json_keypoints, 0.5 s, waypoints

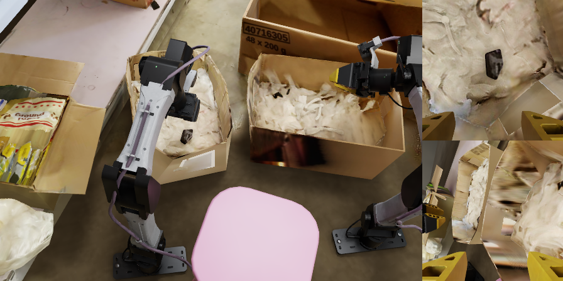R 326 -220 328, 44 80 -42, 25 -55 -80, 43. L 305 189 276, 25 -9 -96, -35 -94 0, 47. Camera -310 177 1145, 51 -6 -86, -11 -99 0
{"right": {"points": [274.2, -315.9, 378.3, 318.8, -203.0, 352.9, 334.2, -237.7, 303.0]}, "left": {"points": [274.7, 200.5, 391.3, 293.6, 157.7, 275.8, 317.0, 221.0, 275.9]}}

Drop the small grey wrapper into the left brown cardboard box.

{"right": {"points": [274.2, -315.8, 378.1, 318.6, -202.5, 353.2, 334.3, -237.8, 302.4]}, "left": {"points": [271.8, 204.1, 398.5, 290.0, 161.4, 282.8, 313.6, 224.7, 282.8]}}
